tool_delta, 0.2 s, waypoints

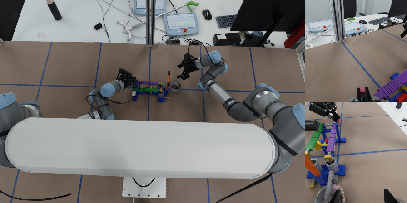R 198 1394 829, -66 75 8, 12 0 99, 87. L -111 1377 765, 44 65 62, 84 -5 -54, 13. Camera 1505, 1 92 40, 100 -1 0

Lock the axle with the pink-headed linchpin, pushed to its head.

R500500500500500500501 L500501499500500500515
